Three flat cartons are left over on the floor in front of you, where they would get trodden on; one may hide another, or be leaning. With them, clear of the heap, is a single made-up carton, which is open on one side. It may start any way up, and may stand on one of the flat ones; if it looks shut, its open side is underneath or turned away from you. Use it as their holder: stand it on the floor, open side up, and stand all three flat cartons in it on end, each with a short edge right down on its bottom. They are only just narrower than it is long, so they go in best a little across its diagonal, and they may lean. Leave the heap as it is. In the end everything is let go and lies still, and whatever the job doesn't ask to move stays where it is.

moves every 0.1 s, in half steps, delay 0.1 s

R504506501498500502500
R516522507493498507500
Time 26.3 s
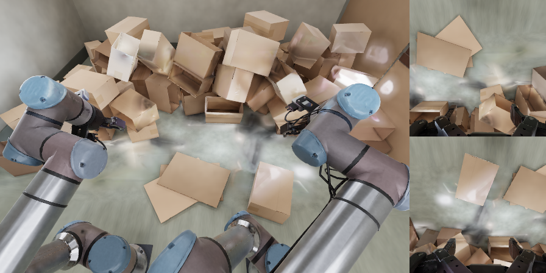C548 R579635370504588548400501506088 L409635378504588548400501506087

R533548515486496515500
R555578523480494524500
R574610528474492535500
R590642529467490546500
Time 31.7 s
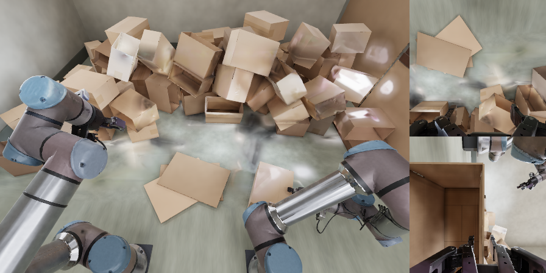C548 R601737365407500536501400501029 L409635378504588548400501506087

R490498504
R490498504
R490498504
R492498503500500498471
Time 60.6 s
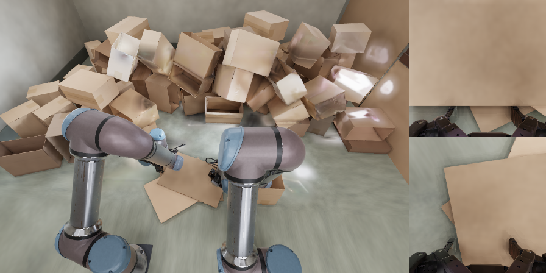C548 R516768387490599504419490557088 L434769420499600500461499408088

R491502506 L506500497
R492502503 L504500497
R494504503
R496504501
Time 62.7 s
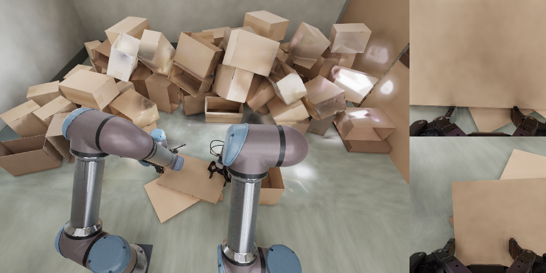C548 R513757386471585455416499554088 L434770419499600500461499408088

R476380502500486559500 L504498501
R473362507515488560500 L504498501
R469348511525488561500 L504498501
R464342512531490560500 L504498501
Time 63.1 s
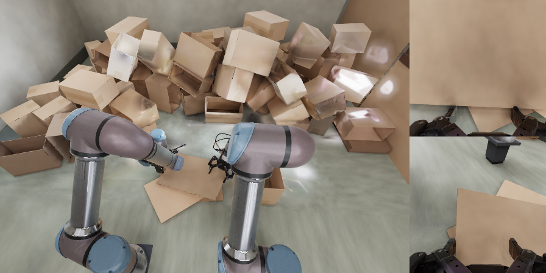C548 R511744386456576452415482550088 L434770419499600500461499408088

R460340513535490559500 L504498501
R456350514539492558500 L504498501
R452358516540494558500
R449374521537496548500
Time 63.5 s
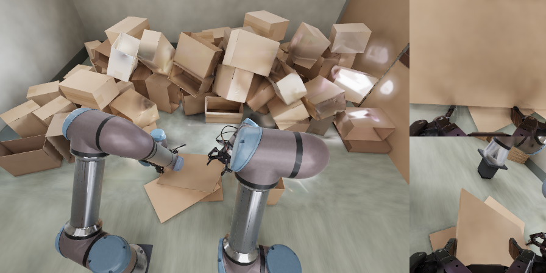C548 R505724387438568461422452541088 L435770419499600499461499408088

R445384524535498541500
R442392528532498533500
R440396531529500529500
R451422525533510517460
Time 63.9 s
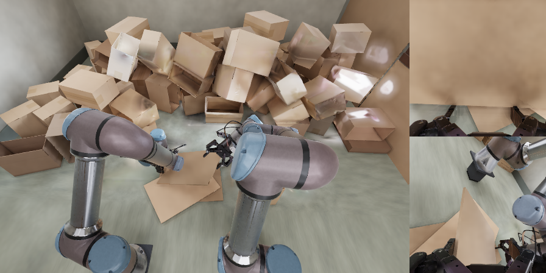C548 R499710390427561469431435532088 L435769419499600500461499408088

R465444520537522504460
R478466514541534493460
R488480510542542485490
R491488508544546482460
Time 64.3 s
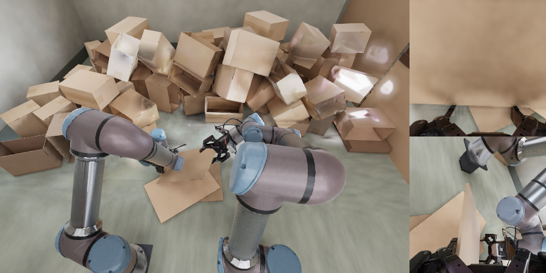C548 R495704393424563483435430528073 L435769419499600500461499408088

R495490507543548480460
R495490507543548480460
R495490505543548480460
R493488505534536484460
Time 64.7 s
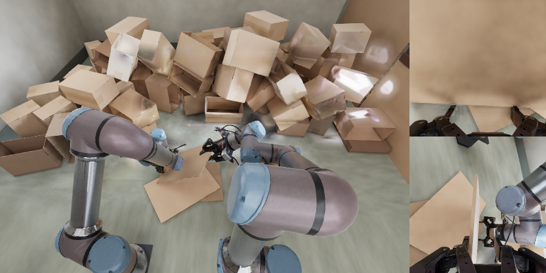C548 R494703394431571513434430528035 L435769419499600500461499408088

R490486504522524488466
R489484504512514490480
R487482504505506491490
R523458490501504494493
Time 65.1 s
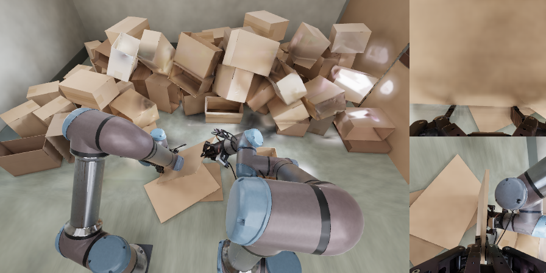C548 R493702395436573526433431529007 L435769419499600500461499408088

R559434476499502496493
R561394475498490486494
R551364479496478474494
R532340484494468463494
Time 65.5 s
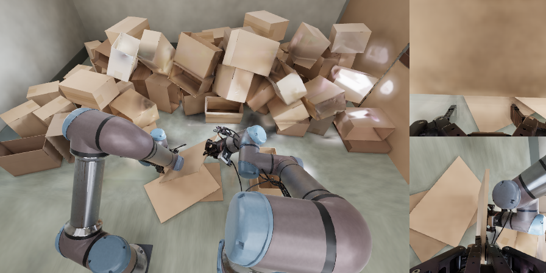C548 R498693393439575524430434528007 L435769419499600500461499408088

R518324489492460457494
R508360490494468465494
R507356491494466463494
R505352491491464461494
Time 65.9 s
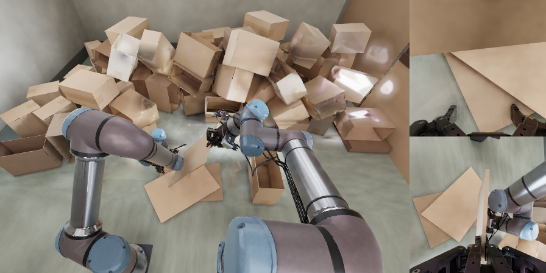C548 R500677392448584515418446520007 L435769419499600500461499408088

R503338493491460457494
R503328495490458453494
R503364495492466463494
R503406495496476474494
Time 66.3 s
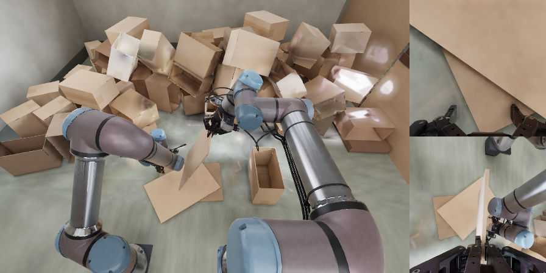C548 R501656392464593503407464507007 L435769419499600500461499408088

R501446496498486486494
R502472498499494492494
R500488498
R500494500
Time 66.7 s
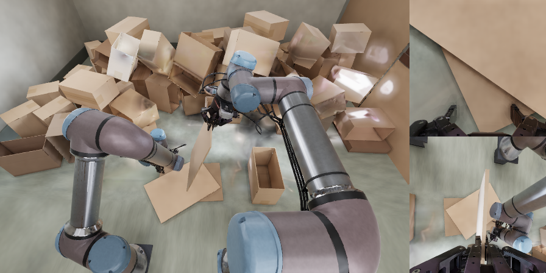C548 R501649391469595500405469502007 L435769419499600500461499408088

hold
hold
hold
hold
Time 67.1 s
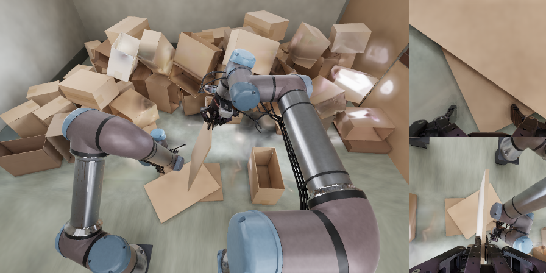C548 R501649391470595500405470502007 L435769419499600500461499408088

hold
R511498506502498500494
R544490517503494495494
R593476535504490489494
R651458549505482481494
R705440558503476473494
R751426554502470467494
